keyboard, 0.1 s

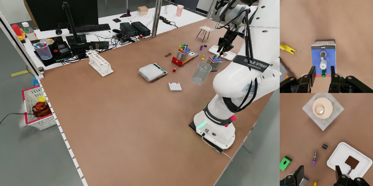R 766 361 1340, 0 100 0, 99 0 -17, 66. L 674 505 921, -1 100 0, 20 1 -98, 34. Camera 672, 6 75 66, 100 -8 0

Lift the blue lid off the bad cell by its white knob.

L> f1
